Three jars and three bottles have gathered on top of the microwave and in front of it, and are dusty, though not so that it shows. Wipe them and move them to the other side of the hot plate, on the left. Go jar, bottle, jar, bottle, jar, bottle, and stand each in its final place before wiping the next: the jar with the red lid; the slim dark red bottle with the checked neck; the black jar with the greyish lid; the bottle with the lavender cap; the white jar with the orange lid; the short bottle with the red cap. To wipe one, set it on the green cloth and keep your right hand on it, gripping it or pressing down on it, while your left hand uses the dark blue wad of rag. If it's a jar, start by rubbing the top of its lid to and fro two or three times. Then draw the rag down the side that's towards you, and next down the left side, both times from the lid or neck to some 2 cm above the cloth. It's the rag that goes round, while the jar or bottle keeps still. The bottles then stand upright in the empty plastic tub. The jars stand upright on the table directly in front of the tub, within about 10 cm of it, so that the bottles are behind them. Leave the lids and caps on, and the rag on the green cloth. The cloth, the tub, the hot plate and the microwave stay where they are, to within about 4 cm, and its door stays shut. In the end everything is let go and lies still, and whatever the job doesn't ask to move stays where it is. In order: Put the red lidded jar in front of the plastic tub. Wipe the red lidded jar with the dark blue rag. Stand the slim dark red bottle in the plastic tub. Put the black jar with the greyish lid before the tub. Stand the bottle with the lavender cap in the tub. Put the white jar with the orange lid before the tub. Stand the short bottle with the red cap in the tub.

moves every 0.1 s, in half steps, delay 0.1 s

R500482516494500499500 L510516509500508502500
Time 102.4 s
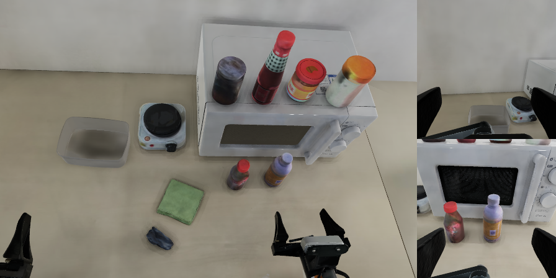C561 R568675301494526596600500507100 L427631285507499600600497493099

R500464533488502499500 L521530517497516503500
R500442551486502499500 L531542524497522503500
R502430562486502497500 L537542525499524504500
R502438560486502497500 L534536522499522504500
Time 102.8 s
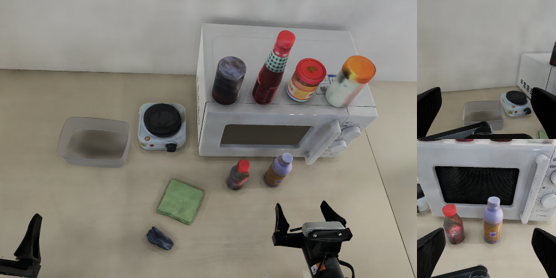C561 R568670306494535594600500506100 L431637288515502599599499485099

R504442561486502497500 L538536523497522503500
R506444563484502496500 L542538524497522503500
R505452557486500499500 L538536523497518503500
R505454557486500499500 L540536522499518504500
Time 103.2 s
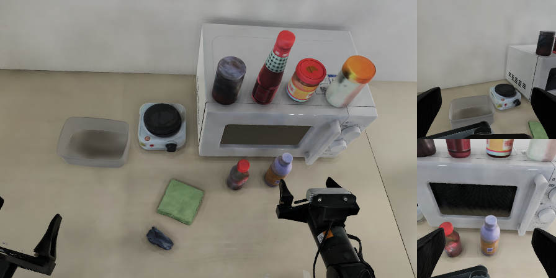C561 R568659316497541591600498505100 L436644291527505596596501473099

R504452561484500498500 L544536521499520504500
R505456557486502499500 L541532518498518501500
R507454557486502499500 L543534516498518501500
R511454560486502499500 L546536515497518503500
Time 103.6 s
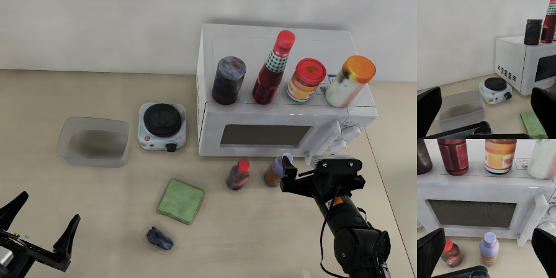C561 R568651326496548588600499505100 L443651295537508593593503463099

R509456556486502499500 L544534513497516503500
R509456558486502499482 L545534511495516505500
R508454562484502500482 L549536511495518505500
R511460556485502501491 L545534509495516505500
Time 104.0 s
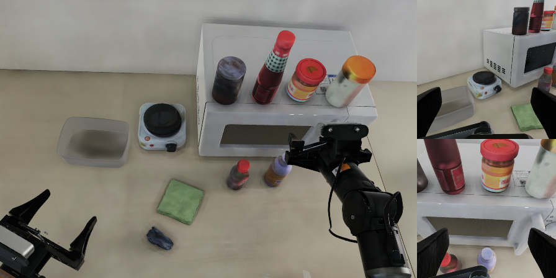C561 R569643336497554584600499505087 L449658297545513588589504454099

R513462557484500500500 L546536505495518505500
R512456560484498500500 L549538503492520506500
R508462553486498499500 L545534502492520506500
R508462555485498501500 L545538502490522506500
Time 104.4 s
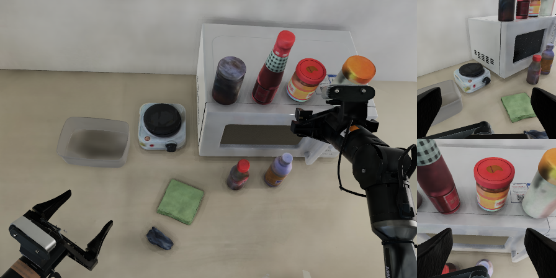C561 R571635346497561579600499505082 L456665298553519583583506445099

R509460558484498500500 L547542501488526507500
R510466552485498501500 L544538498490526506500
R509468549485498501500 L547546493486534507487
R511470550485498501500 L557556487482544508487
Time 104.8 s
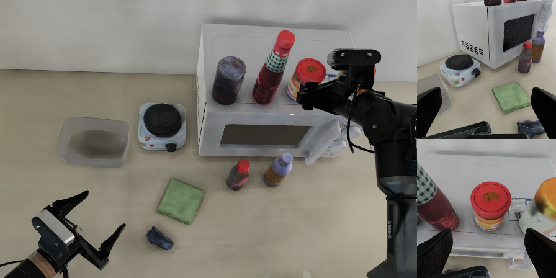C561 R572628356496566575600500506082 L462672299559527576577507437096

R508482535489498502500 L559562483476548507494
R507496516494500501500 L557556485476550505500
R503504503 L548550489479548503500
R504502501 L542550489481548502500
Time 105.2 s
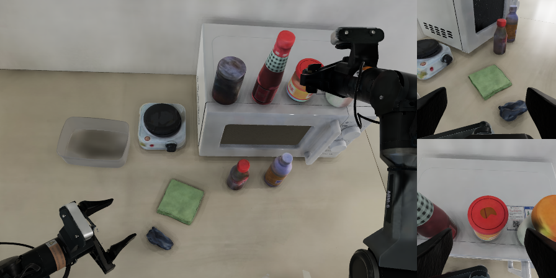C561 R572625361495570572600500507082 L470683297573541555559502419087

R503502503 L536552488481550502500
R503502503 L531546489485548503500
R504502501 L522530493489534502500
L516526493490530500500
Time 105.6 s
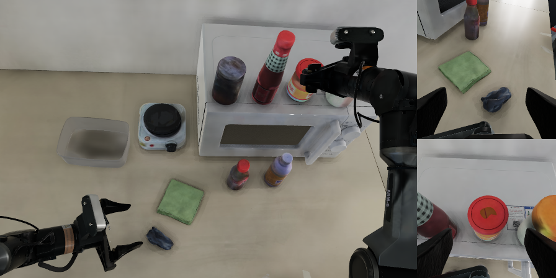C561 R572625361495570571600500507082 L475693296583548529537492408087

L514526493490526500500
L514526495490526500500
L512522495492522500500
L509512496494516499500
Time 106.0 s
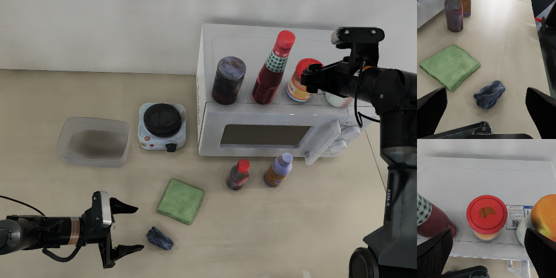C561 R573625361495570571600500507082 L477697296585550515524487404087

L509510496495514497500
L509510496495514497500
L509512496492514498500
L508514494492516498500
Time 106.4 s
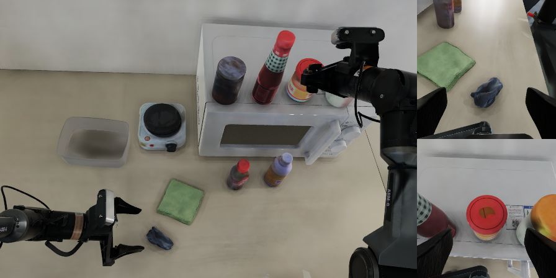C561 R573625361495570571600500507082 L478700295586551507517485403087

L508512494492514498500
L508506494494510499500
L505502495497504497500
L505498495
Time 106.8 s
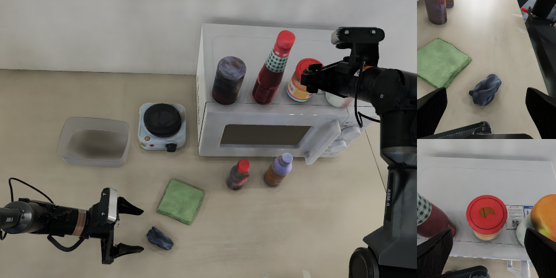C561 R573625361495570571600500507082 L478702295586551501511483402087

L505498495
L505498495
L505498495
L505498497
L505500497
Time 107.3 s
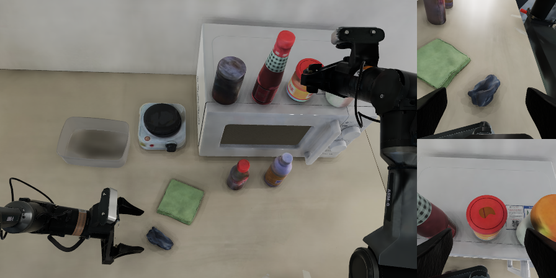C561 R573625361495570571600500507082 L478702295586551500511482402087

L502500499
hold
hold
hold
R497508512498498500500 L508512502500506500475
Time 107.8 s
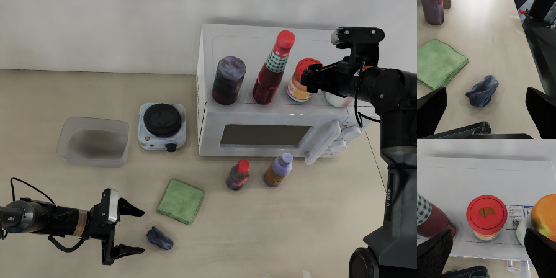C561 R573625361495570571600500507082 L479702295586550499510481402087

R496518524 L516522502500510500475
R495530538494498501500 L526538502502516500488
R493538546494498501500 L533546502502520500500
R490538549494496501500 L534548502502520499500
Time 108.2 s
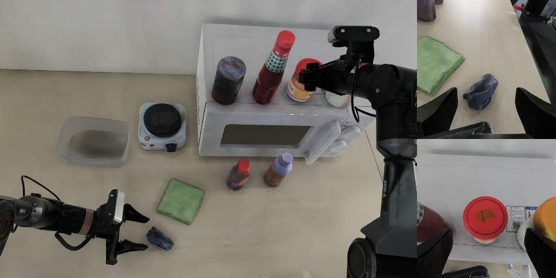C561 R573629365495572569600500507082 L482706294586550493503480402063

R489538547494496499500 L532548503502520499500
R488528540 L526540504502516499500
R488522532 L520532503504514499500
R493516523500498500500 L512518501502508499500
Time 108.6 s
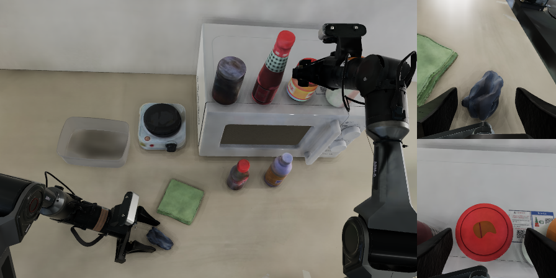C561 R573635372494575566600501508082 L487714294585550483493480402063

R492506515 L508510502
R494498509 L503504503
R492494506
R493494504502498499460 L501500502502500500475
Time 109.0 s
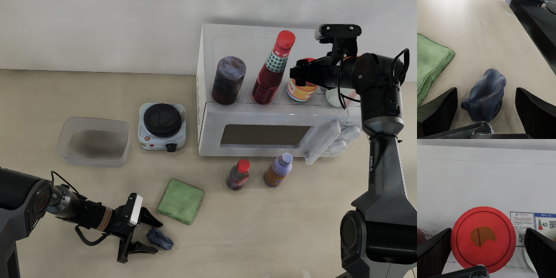C561 R573638373494576565600501508082 L488716294585550481490480402063

R493496504502498499460 L501498502502500500475
R495498503502498499460 L501498502502500500488
R497498503502500499460
R497498503502500499460
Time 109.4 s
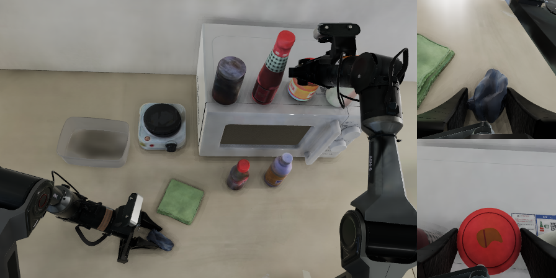C561 R572637374493576565600501509068 L488716294585550481490480402040

hold
hold
hold
L505498505502486500500
L509498506502470500500
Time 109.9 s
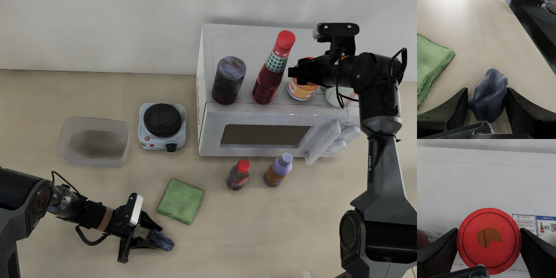C561 R572637374494575566600501509068 L488716294585550482490481402040

R500484500504500501490 L511500507500458500500
R500470498 L510504502498458501500
R500468498506500501490 L507502504498466501500
R502460499508500500490 L505500503500470500500
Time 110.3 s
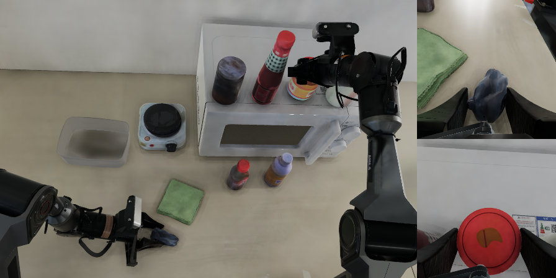C561 R572637374493576565600500509068 L490716296587550500510482402040

R503454497510500500490 L506498501500474498500
R501448496510500500490 L506498499500476498500
R501446496512502501490 L506498501499478498500
R501450496512502501490 L508498502499470498500
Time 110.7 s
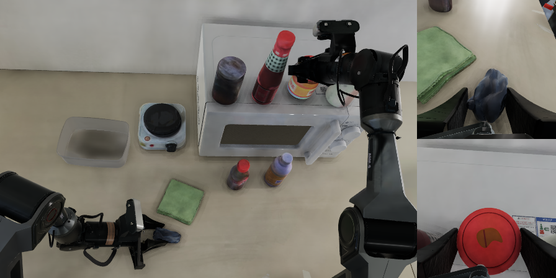C561 R571636374493576565600500510068 L492716296585550513525482405040

R501458496510502500490 L510498502499462498500
R503462497510500500490 L506498501498470500519
R503462497510500500490 L500498502500482500519
R501462496510500500490 L496500499498494500510
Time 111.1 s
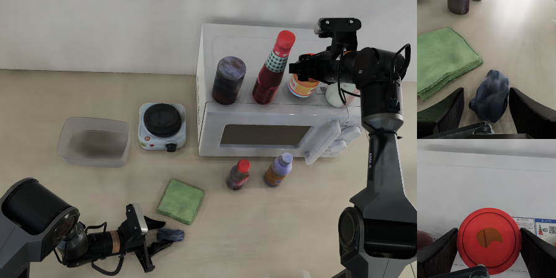C561 R571635375493575566600501510068 L493716297582550527541482410053

R501462496510500500490 L497500495
R501468496508500500490 L497500493
R501474496506500501490 L497498493
R501482496 L497500495
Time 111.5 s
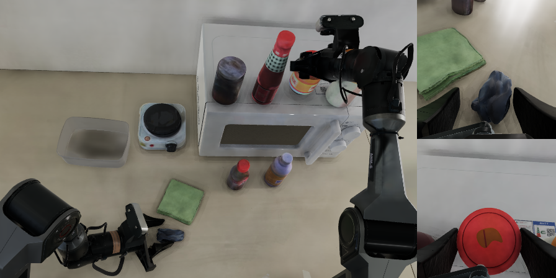C561 R571632375493573568600500510068 L493716298582550528542482411058

R501490496 L497500495
L501500496500514500500
L501500494500526500500
L501502494500536500500
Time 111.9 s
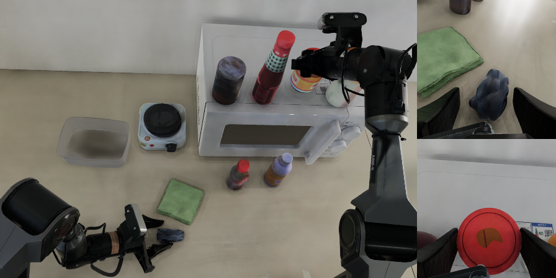C561 R571630374493572569600500510068 L493716296583550525539481410058

L503502495501540502500
L503504495501540502500
L501506494501540504500
L499506496501540504500
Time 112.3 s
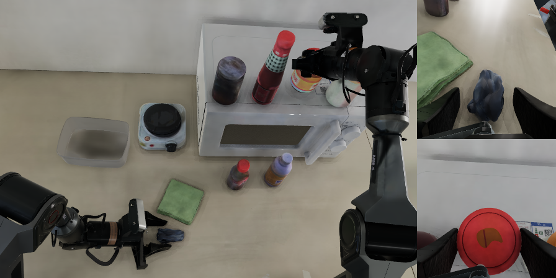C561 R571630374493572569600501509068 L494715296587549508519482403058

L499508496499538504500
L497510497499524506500
L496512499499512506500
L496512501
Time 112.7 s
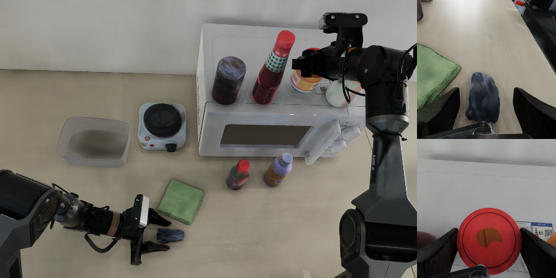C561 R571630374493572569600501510068 L494715295587548491500482402058

L497510505
L499510506
L499510506
L499508506
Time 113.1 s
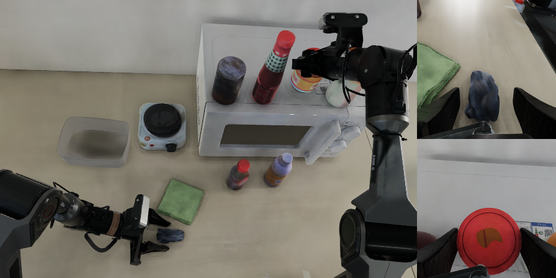C561 R571630374493572569600501510068 L494715295587549491500482402058

L499506504
hold
hold
hold
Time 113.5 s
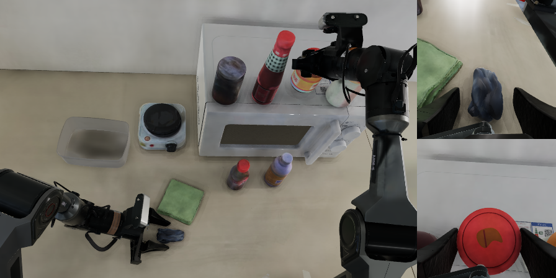C561 R571630374493572569600501510068 L494716295586550491500482402058

hold
R498488481502500499490 L504500499500504500500
R499476461504498499490 L511502498500506500500
R492464438507492497490 L511504496498506500500
R486458427509488498490 L512504493
R486470445507490497490 L508502494
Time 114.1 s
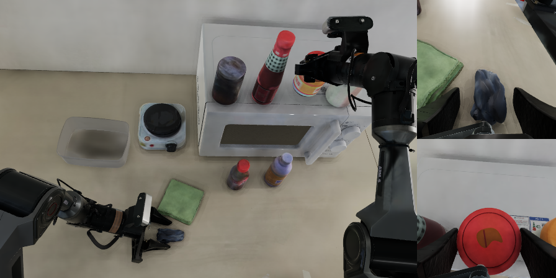C561 R571626368492571570599500512068 L495717296586550489499482402058

R478490445502488499490 L506500493
R469508439498484500490 L505498495
R460526435494478499490 L505498495500502498460
R454534436492476500490 L503498495500502500460
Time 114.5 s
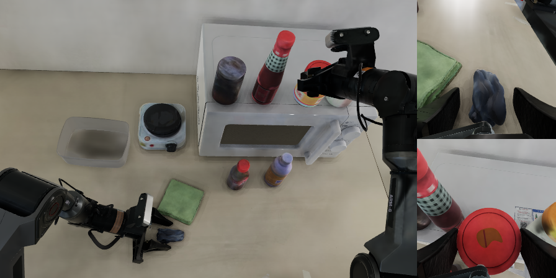C561 R568624357488570570598498519068 L495717295586550489498481402051

R449542439492474500490 L503498497500502500460
R446550442490472500490 L503498497500502498469
R439552446490466500490 L502498499500500498470
R439548453492466500490 L502498499502500499471
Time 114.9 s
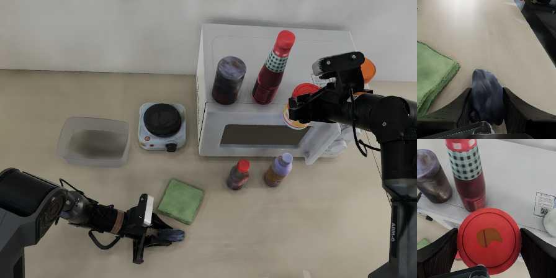C561 R561630346479573565595499532068 L495717295586550488498481402030

R454534469494474501490 L502498499500500500471
R455530475496474501490 L500484500500498500490
R455528481496474501490 L500472502500494500490
R455528481498472500490 L500466500500492500490
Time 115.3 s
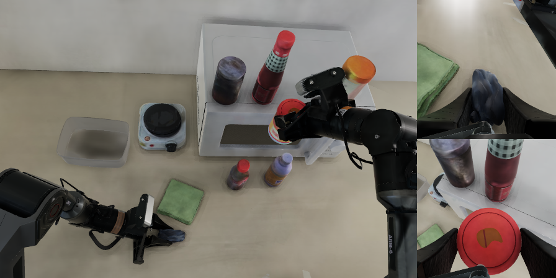C561 R555635341470575559589500546068 L496716295586550488497482402030

R459524484498476501490 L497470497500494500490
R470516489498484501490 L497482497
R473514492498486501490 L496486501500494502490
R475514494498488501490 L496486501498494501490
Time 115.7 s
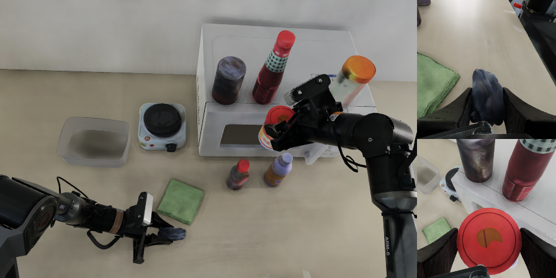C561 R550638339464575555583499555068 L496711295587549490499482402029

R475516494498486501490 L498484500498494501490
R475516494498486501490 L498482500500494502490
R473516494498486501490 L496482499500494502490
R473518494497486503490 L496484499500494502490
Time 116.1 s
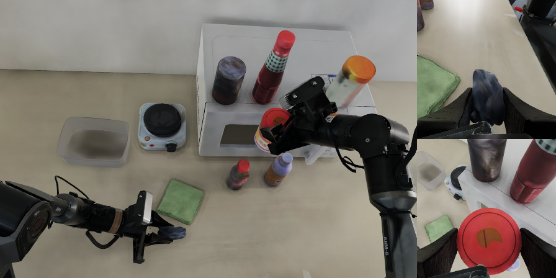C561 R548639338461575553580498560068 L496709295587549492501482402029

R479516495497490503490 L498488500498494501490
R484512498497494503490 L498494500
R488510499
R488508499
